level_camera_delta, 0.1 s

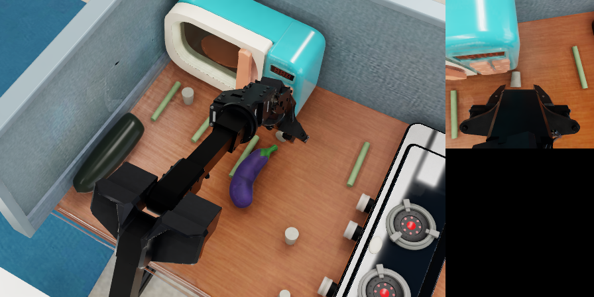R 86 795 479, 27 92 29, 79 -4 -61, 38. Camera 857, 0 87 49, 100 0 0

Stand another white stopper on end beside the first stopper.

R502505506504502500501
